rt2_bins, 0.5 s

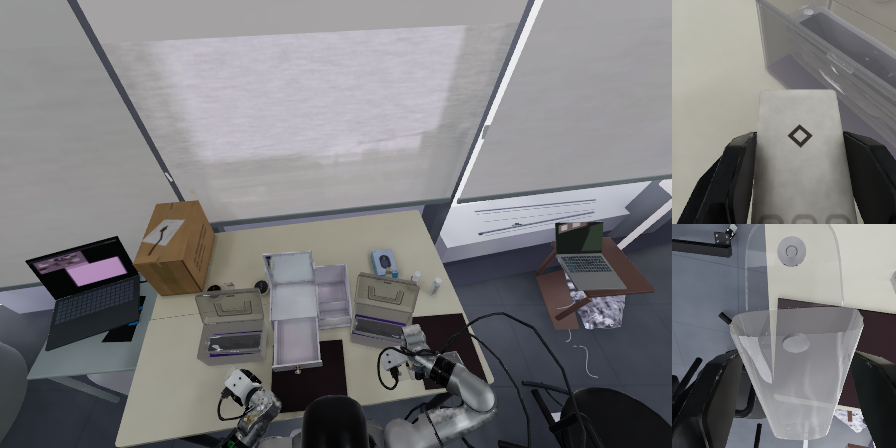R 191 -238 146, -13 -21 -97, 99 7 -15, 56. L 211 293 88, 58 66 -48, 76 -64 3, 44. Camera -46 6 1071, 65 -4 -76, -7 -100 0

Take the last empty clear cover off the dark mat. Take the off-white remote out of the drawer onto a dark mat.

0 118 173 112 137 123 115 129 122 126 106 122 132 164 168
